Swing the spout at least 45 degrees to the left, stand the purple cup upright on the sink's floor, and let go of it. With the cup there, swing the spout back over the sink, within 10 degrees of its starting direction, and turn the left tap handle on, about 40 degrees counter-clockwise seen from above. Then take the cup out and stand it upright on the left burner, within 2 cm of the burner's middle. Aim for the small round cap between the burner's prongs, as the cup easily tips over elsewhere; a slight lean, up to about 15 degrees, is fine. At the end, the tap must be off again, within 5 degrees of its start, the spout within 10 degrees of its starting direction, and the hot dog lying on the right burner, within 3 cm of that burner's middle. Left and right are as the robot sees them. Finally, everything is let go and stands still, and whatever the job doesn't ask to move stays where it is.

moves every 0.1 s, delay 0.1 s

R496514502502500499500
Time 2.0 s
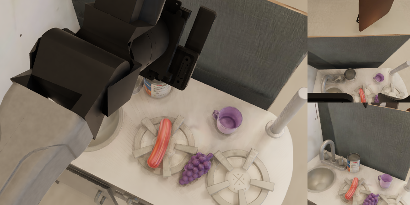C568 R501633324535568565588499453075

R492528504503500498500
R488543504504500498500
R490539503
R493537506503503499493
R495535508505504497493
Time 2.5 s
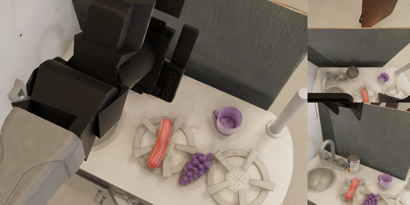C568 R497643325534565567589499455071

R492543508506504496500
R494535504504503498500
R496534505505504497500
R497532508507504497500
R492541508507504497500
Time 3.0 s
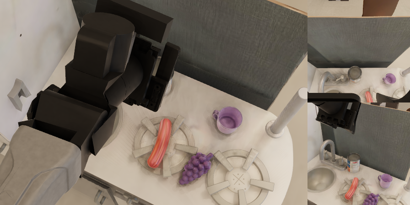C568 R494656327536561571589499455067

R494534504504504498500
R495535505505504498493
R495538506505504497493
R491549505505504497500
R493542501502503498500
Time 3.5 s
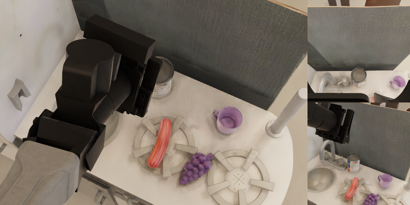C568 R489669330538554575589499455060

R495538502504504498500
R496533506507505497500
R492541506507504497500
R493535500505504498500
R493531502507504498494
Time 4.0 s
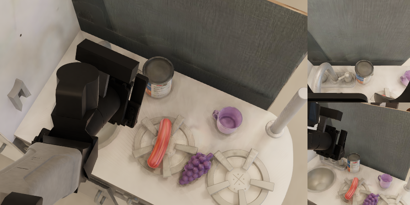C568 R485686331539552576589498455060

R492526509510504497494
R489527509508504497500
R487522507506504498500
R487510511507505499500
R485504515506505500500
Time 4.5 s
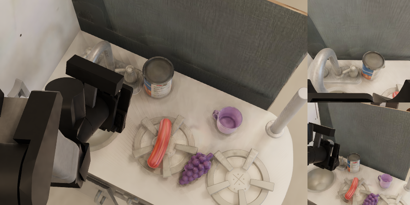C568 R479698334540548578589497455054

R483504516504504500500
R482503516502504500500
R483506512500505500500
R490509504498505500500
R493514501495505500500
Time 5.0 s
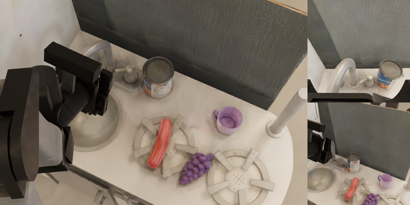C568 R470695344540540582589502455054

R495519498492505500500
R495520497491504500500
R495520497491503500500
R497521494491503499500
R498521494491502499500
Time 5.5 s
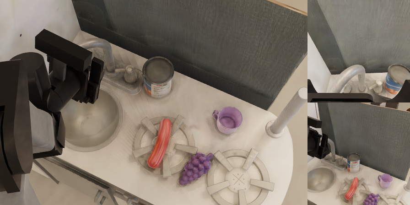C568 R467694349542539582588504453054

R499521492491502499500
R499521492491502499500
R499521493491502499500
R498521494491502499500
R499521492491502499500
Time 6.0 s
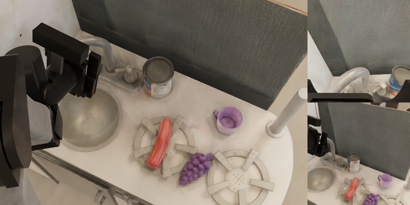C568 R466694352542539582588504453054

R499521489491501499500
R500521487491501499500
R500521487491501499500
R500521487491501499500
R500521487492501499500
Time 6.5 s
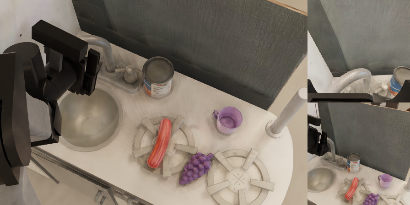C568 R466694353543539582588503453054

R501519488493501499500
R502512491495501499500
R502506494497501500500
R501502496
R501500498
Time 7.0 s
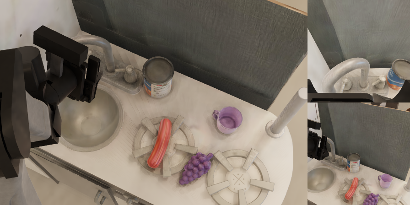C568 R466699350543545578588499452054

hold
hold
R504496485
R507493470
R509489465
R512482471503499501500
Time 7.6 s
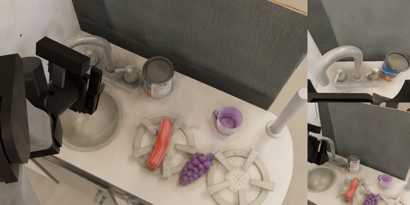C568 R467702342544549576588496452054

R516480477503497503500
R518483479502495504500
R519488478498492504500
R517494476494489504500
R515498475492488504500
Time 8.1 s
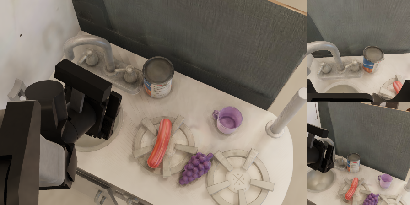C568 R477697329544551574586499449054

R515502471490486504500
R514506468489485504500
R513507467489485504500
R512507467488484505500
R510507468488483505500
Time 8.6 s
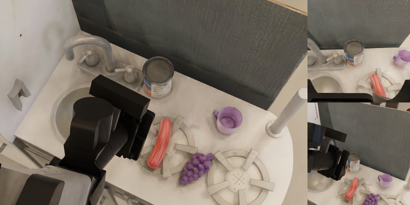C568 R489696318539560570588499452054

R508507470489483505500
R501505480492484504500
R499502486494485503500
R502498492497486502500
R506494495499488501500
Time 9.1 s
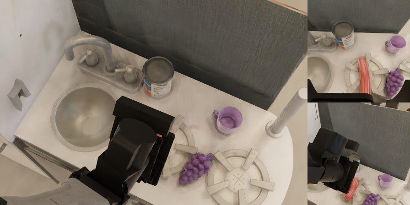C568 R494700305529571564591499460054

R510492497500490500500
R508491500501490499500
R507491502501490499500
R506490502501491499500
R507490503502492499500
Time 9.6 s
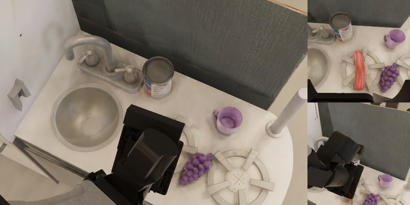C568 R496701301523575561593500464054

R508490502502493498500
R508491503502493498500
R507490506503494498500
R506490508504494497500
R505490509504495497500
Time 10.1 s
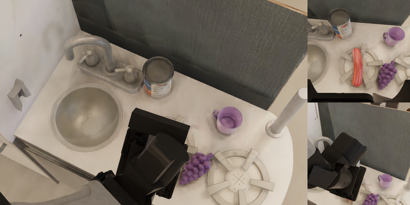C568 R497701299521577560594501466054

R505490508504495497500
R505490508504496497500
R505490509504496497500
R505491508504497497500
R505493507503498498500
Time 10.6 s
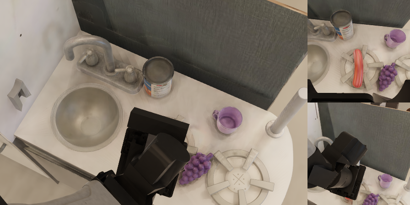C568 R498700299520576562595501469054

R503496504
R502498502
hold
hold
hold
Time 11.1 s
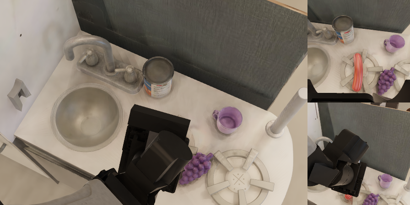C568 R499698301519574564596500471054

R504506513
R508512526
R510512527
R514512531501503498500
R518509532503505496500
R518511531502506496500
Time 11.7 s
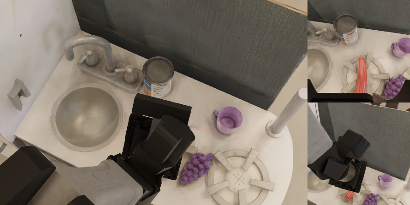C568 R499703308515576563597503474054

R515514522502506496500
R512515514502506497500
R509514508502505497500
R507513505502504497500
R506510505502504497500
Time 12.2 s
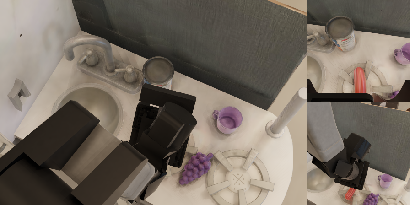C568 R502709314516576563596502473054

R505510504502504498500
R503510502501504498500
R502511500500504498500
R501511499500503499500
R500513498500503499500
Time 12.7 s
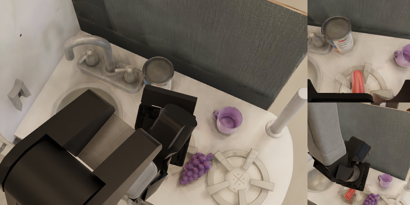C568 R503712315518574564596501472054

R499511498500503499500
R499508498500503499500
R499505498500503499500
R498505497499503500500
R497506496499503500500
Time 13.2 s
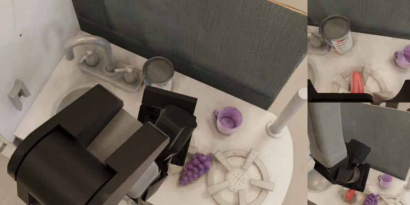C568 R503713316519574565596500472054

R497506495499503500500
R497506495498503501500
R497505495498502501500
R498503497
R499502498
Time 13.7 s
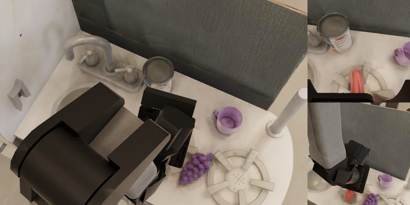C568 R503714315520574564595500470054

R499502498
hold
hold
hold
R500500500500500500463
R500500500500500500463
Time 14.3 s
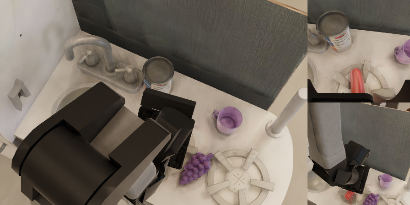C568 R503715315520575563595500470046

R500500500500500500477
R500500500500500500494
R500500500500500500494
R500500500500500500494
R501483499500500500504
R503467498
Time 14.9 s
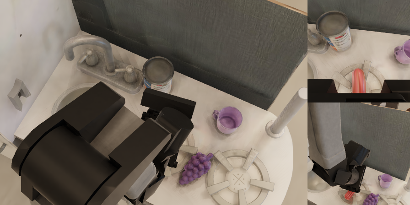C568 R503714315520575563595500470022

R515465492500496500500
R527472486500492500500
R529487480497490502500
R526496478496485503500
R522498481497481503500
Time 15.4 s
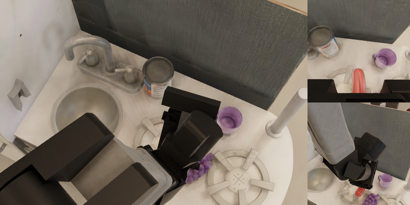C568 R514704311524573565595497468022

R524499483498479503500
R526501482498480504500
R525501482499479504500
R524500483499479504500
R523501482500479504500
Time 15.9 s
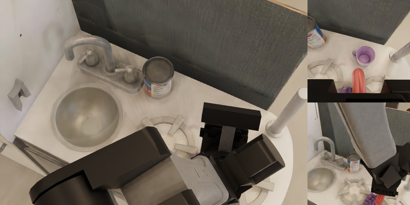C568 R531704304514574565599496484022

R520502483500480504500
R515503485501481505500
R505501490501485505500
R497506495502489505500
R492510499502492504500
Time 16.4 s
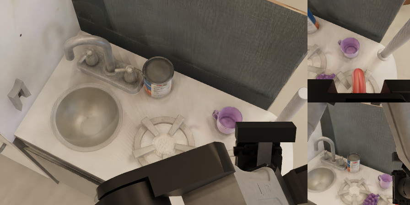C568 R543706298503575566600496500022

R494513500502494504500
R498511501502496503500
R501504502503497501500
R504500502503497500500
R506499503504498499500
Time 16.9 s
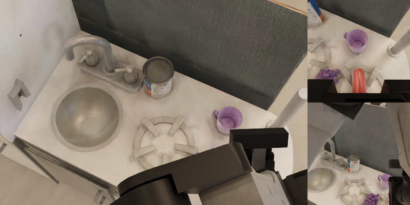C568 R540712297497576564600501504022

R506502503504498499500
R506503503504498499500
R508503504504498498500
R510501503503498497500
R511500503503498497500
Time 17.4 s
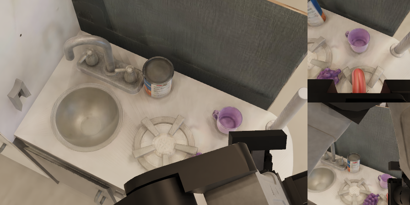C568 R539714297494576565600503504022

R511500502502498496500
R511500502502499496500
R511500501501499496500
R511500501501499496500
R511500501501499496500
R511500501501499496500
R511500501501499496524
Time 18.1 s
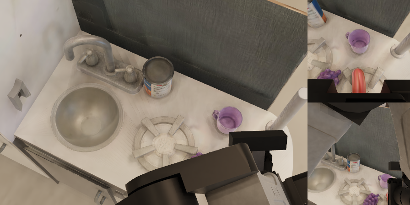C568 R539714297494575566600504505022

R511500501501499496524
R510499501501499496517
R507496500501499497500
R505496500
R502496500
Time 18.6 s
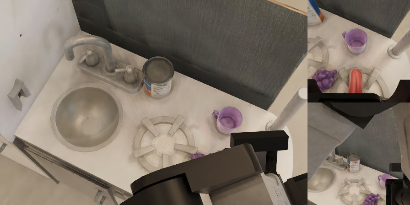C568 R541715297496574567600501506047

R500497500
R499483498
R499468496
R497462510502498501512
R496461522503496501512
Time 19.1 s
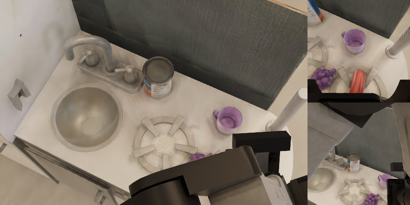C568 R542712297496574567600500506050

R494471525503495502505
R486482527503495505514
R481489525503496507517
R482490522503498507507
R485491520503498507500
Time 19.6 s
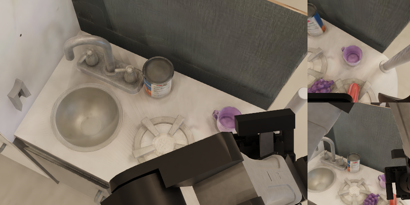C568 R544705304495573568599495512075

R488491518503499506500
R489492516503499506500
R488494514503499506500
R487496514502499506500
R487496514502499506500
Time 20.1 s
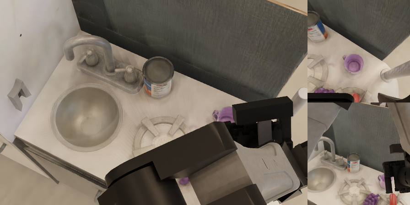C568 R543704309493571570599495515074

R488497513502500506500
R489497510502500506500
R490498507502501506500
R491498506502500506500
R491499506501500505500
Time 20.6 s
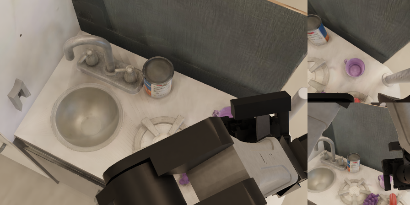C568 R542703311492571570599496516074

R491499506501500505500
R490501504501500505500
R491501502500500505500
R494502500500501504500
R495502499499501503500
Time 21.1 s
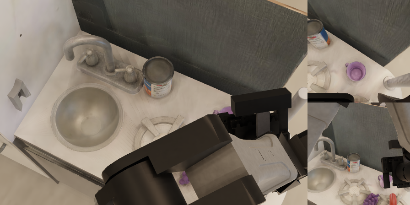C568 R541702313490569572599498515074

R497502499
R498502499
R499502499
R499502499
hold
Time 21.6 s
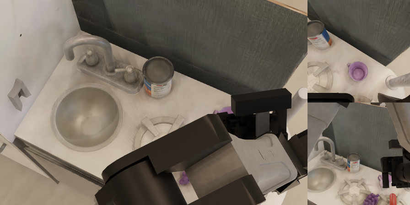C568 R540702313489569571599500515074

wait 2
R499509511
R498515521
R499517525500499498500
R506515524500500495500
R514510519501502493500
R519508515501503492500
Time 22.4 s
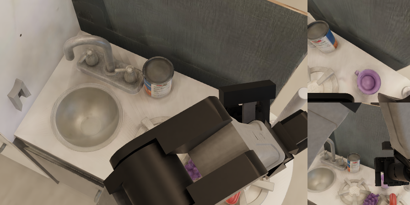C568 R534709319482570570598507518074

R519507513501503492500
R518504510501502493500
R516504508501502493500
R516503508501502493500
R515504508501502493500
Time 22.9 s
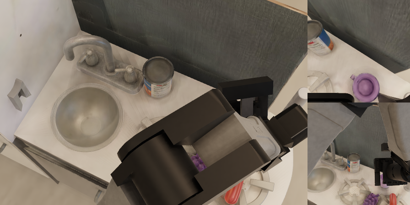C568 R535713323484570570598506517074

R514505508501502493500
R514506508501502493500
R515503506501502493500
R515501505501501493500
R514499504501501493500
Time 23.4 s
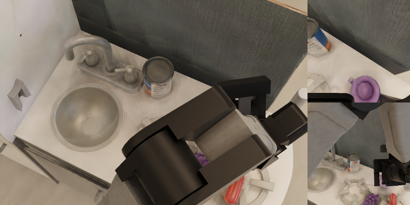C568 R535715324484569570598505517074

R514498504501501493500
R514498503501501494500
R514498503500501494500
R512498503500501495500
R509499502500501496500
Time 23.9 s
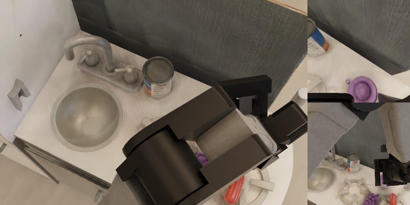C568 R536715325487570571599503516074

R505500501
hold
hold
hold
hold
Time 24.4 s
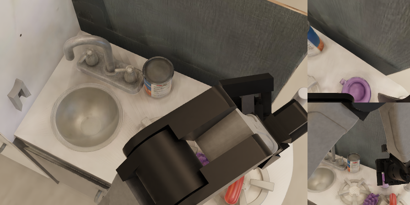C568 R539715325489570571599499515074

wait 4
R498500501500500500489
R497499503500500500489
R497500503500500500476
R499500502500500500481
R500500500500500500488
R501500499500500500495
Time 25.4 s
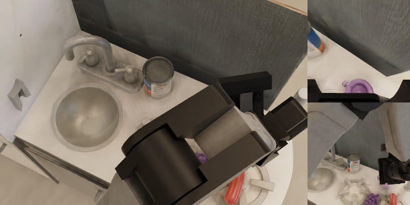C568 R538715326489570571599500516047

R501500499500500500495
R501500499500500500495
R501500499500500500505
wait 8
R498484498
R496468497
R482465498500503500500
R469463501501506499500
R463469502501508499500
R459481507501509499500
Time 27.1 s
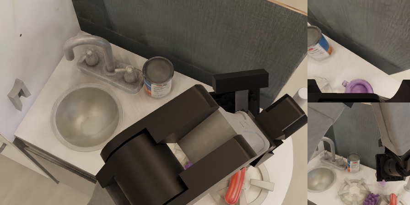C568 R532709325489571570599502513047

R462487509502511497500
R463489508503513496500
R480486508504511495500
R484483512505511494500
R482483512505512494500
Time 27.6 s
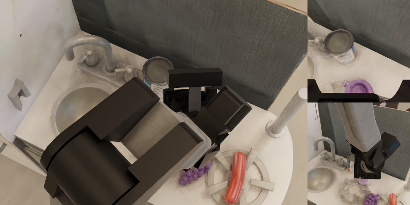C568 R513709325493573568600505506047

R470485510505513495500
R475486509505510496500
R478487509505512497500
R478486510505513496500
R470485509505515496500
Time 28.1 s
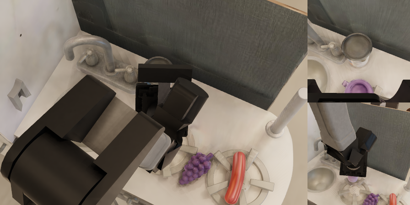C568 R501708326499573568600503498047

R475486509506511497500
R477486508506512497500
R477487508506514497500
R469487507506515497500
R475487507506512498500
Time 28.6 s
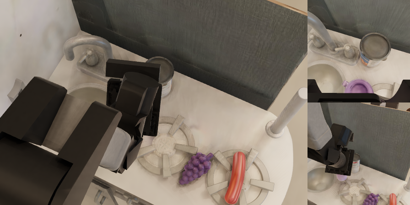C568 R487708328509574567599500488047

R477488506506514499500
R477488506506516499500
R468488506506516499500
R473489504506512500500
R477495502506514500500
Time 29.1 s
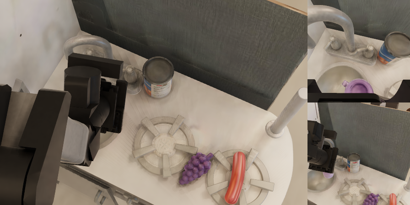C568 R471707330515573567598498480047

R478503501505516500500
R475507501504515500500
R480522500503511500500
R494527502504510500500
R501521507506508500500
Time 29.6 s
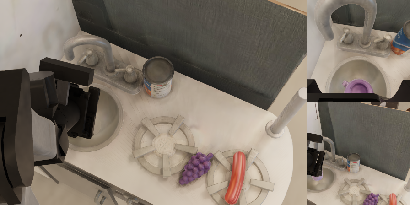C568 R461713328522574564596496471047

R502514511508506501500
R501506518511504501500
R499506518511503501500
R499505515509502501500
R499502513508502501500
